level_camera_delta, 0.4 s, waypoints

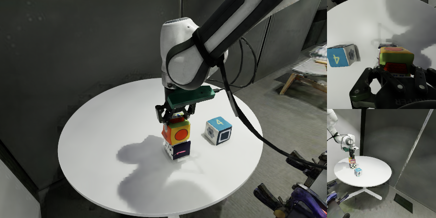R 28 402 483, 0 100 0, -93 0 -36, 68. Camera 549, -3 56 83, 100 5 0

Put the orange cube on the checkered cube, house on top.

R503497502500500500460
